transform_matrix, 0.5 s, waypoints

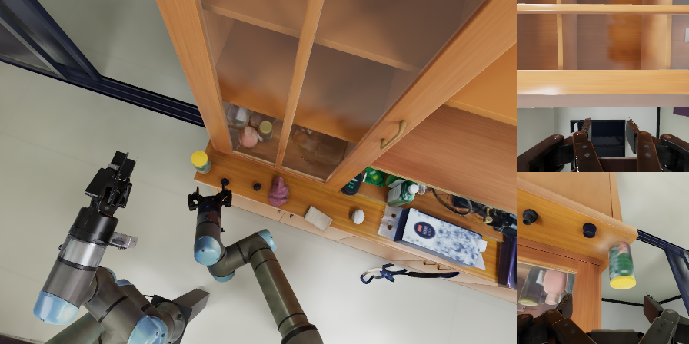R 519 291 177, 70 33 -64, -43 90 0, 86. L 434 379 682, 100 0 0, 0 0 -100, 45. Camera 338 52 1363, 24 8 -97, 33 -94 0
right matrix: -0.574 -0.431 0.697 0.519 -0.276 0.903 0.331 0.291 -0.771 -0.002 -0.636 0.177; gripper: 0.086
left matrix: -0.002 -0.003 1.000 0.434 -1.000 0.003 -0.002 0.379 -0.003 -1.000 -0.003 0.682; gripper: 0.045

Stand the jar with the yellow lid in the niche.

right matrix: -0.567 -0.461 0.682 0.551 -0.297 0.887 0.353 0.355 -0.768 -0.002 -0.640 0.131
left matrix: -0.002 0.006 1.000 0.434 -1.000 -0.005 -0.002 0.379 0.005 -1.000 0.006 0.682
